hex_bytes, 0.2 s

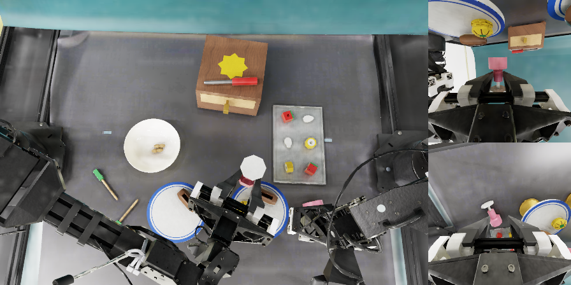R 203 679 24, -3 100 -5, -99 -3 17, 39. L 63 604 121, 40 35 85, -90 0 43, 21. Camera 787, -1 96 29, 100 1 0

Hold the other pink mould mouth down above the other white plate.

7E67AA85581272572E58B75D87B91077C7FB7D9FFF
